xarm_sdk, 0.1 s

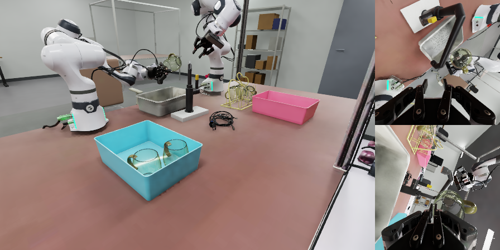R 22 -8 246, 97 17 17, -22 36 91, 8. L 103 162 345, -63 -20 -75, -33 -80 50, 46. Camera 990 -823 429, -64 65 -40, 71 70 1
right.set_servo_cartesian([21.7, -7.7, 246.1, 79.1, 22.6, 95.4])
right.set_gripper_position(79)
left.set_servo_cartesian([103.3, 161.9, 345.3, 146.1, 25.9, -39.1])
left.set_gripper_position(442)

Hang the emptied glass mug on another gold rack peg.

right.set_servo_cartesian([27.6, -7.5, 250.8, 76.7, 22.5, 93.6])
right.set_gripper_position(0)
left.set_servo_cartesian([81.8, 108.8, 368.7, 143.9, 32.0, -32.7])
left.set_gripper_position(444)
